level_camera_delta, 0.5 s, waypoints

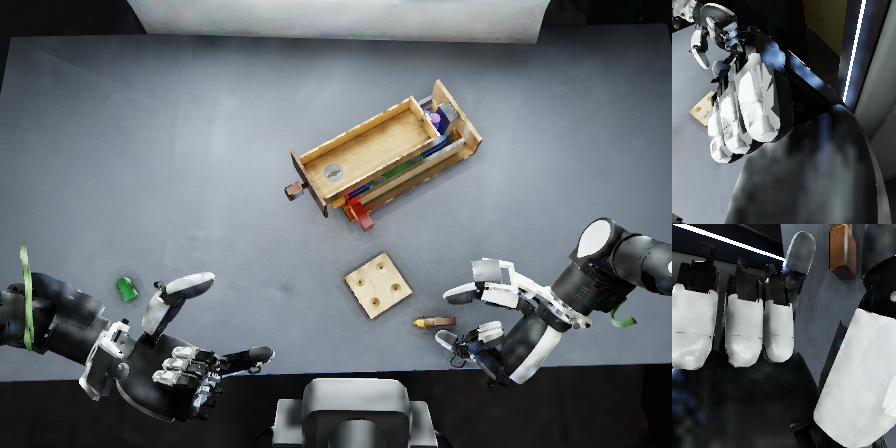R 148 819 108, -62 71 34, 20 -28 94, 38, tips 38 103 70, 40 41 77, 25 72 4, 39 72 -9, 55 69 -26. L -131 651 79, 77 2 63, 53 51 -67, 89, tips 21 -129 73, 28 -15 77, 17 -69 6, 32 -69 -7, 46 -70 -20. Camera 867, -2 96 29, 100 2 0

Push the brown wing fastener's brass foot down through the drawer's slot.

R501522499500499500497t500500500i500500500 L500500500500500500506t500500500i500500500
